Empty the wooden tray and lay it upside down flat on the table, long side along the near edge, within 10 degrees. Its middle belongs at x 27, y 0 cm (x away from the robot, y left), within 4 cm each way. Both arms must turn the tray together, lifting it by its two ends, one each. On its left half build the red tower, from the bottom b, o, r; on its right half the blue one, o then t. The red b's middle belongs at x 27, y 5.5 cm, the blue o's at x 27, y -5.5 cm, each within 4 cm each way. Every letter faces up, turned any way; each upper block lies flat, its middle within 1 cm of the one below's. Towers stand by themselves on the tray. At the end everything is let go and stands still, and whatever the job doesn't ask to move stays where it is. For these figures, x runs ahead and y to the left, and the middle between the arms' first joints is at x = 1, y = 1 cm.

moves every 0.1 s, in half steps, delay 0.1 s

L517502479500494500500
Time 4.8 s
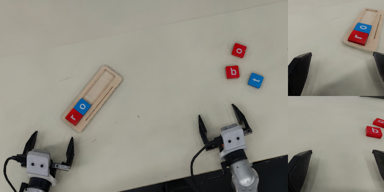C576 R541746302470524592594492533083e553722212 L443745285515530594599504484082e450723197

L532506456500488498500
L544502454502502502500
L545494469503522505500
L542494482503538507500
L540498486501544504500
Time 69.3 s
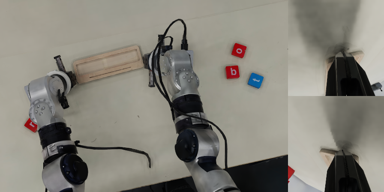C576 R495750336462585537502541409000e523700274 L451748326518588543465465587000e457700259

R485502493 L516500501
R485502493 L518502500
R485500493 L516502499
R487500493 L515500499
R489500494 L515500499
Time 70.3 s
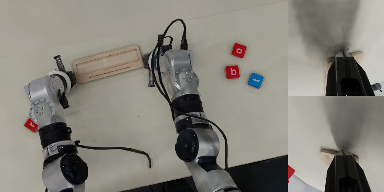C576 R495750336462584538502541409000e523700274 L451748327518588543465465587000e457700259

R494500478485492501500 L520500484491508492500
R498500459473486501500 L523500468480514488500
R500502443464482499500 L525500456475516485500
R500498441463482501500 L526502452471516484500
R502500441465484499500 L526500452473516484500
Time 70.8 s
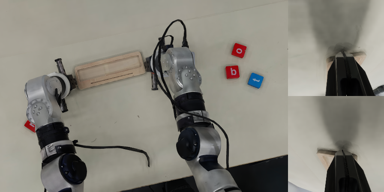C576 R496750330462590523509528404000e524699275 L453748322524592532468476592000e456700259

R502498443465484501500 L527500450473516484500
R503498445467486501500 L524500452475516485500
R499500447469486502500 L521500457479512485500
R496498460479490504500 L519500469484510489500
R497498467487484512500 L515500477495514487500
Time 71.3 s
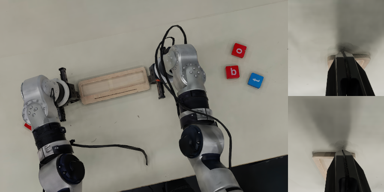C576 R499750319463593498519505402000e525698275 L456749312533594512477496597000e455700259

R497496473496478520500 L516500481504518482500
R494496480500480518500 L515498487505516485500
R493496484500482518500 L513498486505514485500
R493496484500482518500 L513500486505516485500
R491498482499480522500 L515498489508516483500
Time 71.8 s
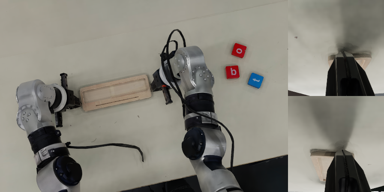C576 R500750314457590489531504405000e527701274 L457749308541591508487497599000e454702258

R493498484505478517500 L515500489510516484500
R490498488509474514500 L514498493513514484500
R492496490514472511500 L512498492515516485500
R490498488514472511500 L512498492517516485500
R489496494510482510500 L513498497513510488500
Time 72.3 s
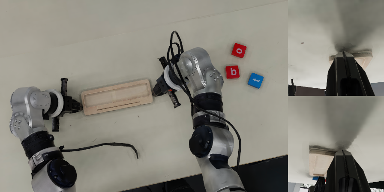C576 R501750311452587485548511413000e531701275 L458749306550586509498490599000e451703256

R490496498505492507500 L512498500506504491500
R488496500501498506500 L510498502
R489496502501502506500 L512500502
R489496504501502506500 L510498502
R489496504503502507500 L510498502
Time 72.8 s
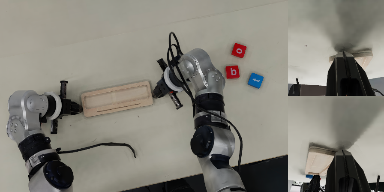C576 R502750310452586484553514416000e531701275 L458748305552585510501487599000e450703255

R487496501501502506500 L510498502
R487496503503502505500 L509498504
R489496502 L509498504
R489496504501502506500 L509498504
R489496504501502506500 L509498504
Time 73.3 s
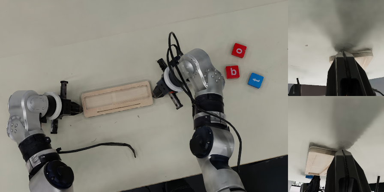C576 R502750310453587484553514417000e531702275 L458748304552585510501488599000e450704255

R487496501501502506500 L509500504
R489496502501502506500 L509498504
R489496502501502506500 L509498504
R487496501501502506500 L509498504
R489496502501502506500 L509498504
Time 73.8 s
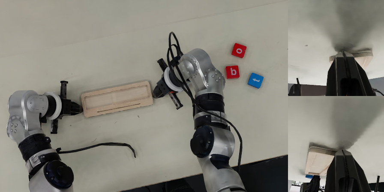C576 R502750310452586484554514417000e531702275 L458748305552585510501488599000e450703255

R489496504501502506500 L509498504
R489496504501502506500 L509498504
R487496501501502506500 L509498504
R487496503 L509498504
R487496503501502504500 L509498504
